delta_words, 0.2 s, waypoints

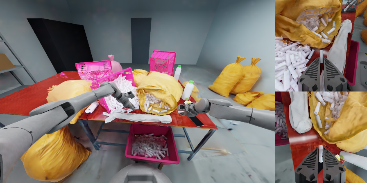R 400 584 539, 4 80 60, 16 -59 79, 17. L -32 596 596, 47 85 26, 35 10 -93, 13. Base. Camera 659, 0 55 83, 100 0 0

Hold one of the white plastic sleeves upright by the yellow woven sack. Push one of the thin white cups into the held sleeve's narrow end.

R left 10 up 8 near 5 tipaway 10 ccw 3 tipright 1 close 14 L right 35 up 22 near 17 tipaway 3 cw 2 close 7 B500500500
